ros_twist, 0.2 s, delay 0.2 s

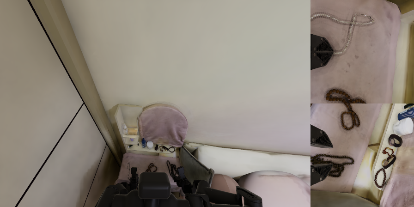R 285 -185 155, 61 27 -75, 41 -91 0, 33. L 264 160 17, 55 6 -83, 11 -99 1, 1. Camera -56 3 1339, 69 3 -72, 8 -100 4

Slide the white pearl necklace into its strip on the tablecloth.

right_twist: {linear: {x: 0.000, y: 0.000, z: 0.000}, angular: {x: 0.00, y: 0.00, z: 0.00}}
right_gripper: {position: 0.034}
left_twist: {linear: {x: 0.080, y: 0.009, z: 0.006}, angular: {x: 0.00, y: 0.00, z: 0.00}}
left_gripper: {position: 0.000}
